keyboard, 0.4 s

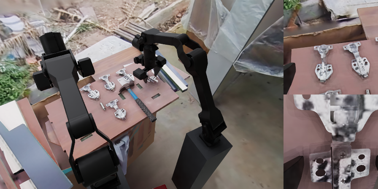R 46 662 742, 6 100 0, 73 -4 68, 70. L -280 454 523, -33 67 66, 89 -1 45, 86. Camera 725, 0 73 68, 100 0 0

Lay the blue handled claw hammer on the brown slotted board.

R> a1 r11 z16
